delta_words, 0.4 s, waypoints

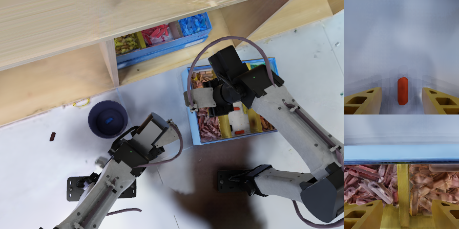R 240 699 128, -9 100 0, -19 -2 98, 46. L 81 773 17, 36 91 19, 45 0 -89, 40. Camera 794, 18 98 12, 98 -18 0

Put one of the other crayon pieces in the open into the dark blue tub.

R left 2 down 31 near 2 tipnear 1 cw 1 open 1 L down 10 near 3 ccw 1 tipright 1 close 40
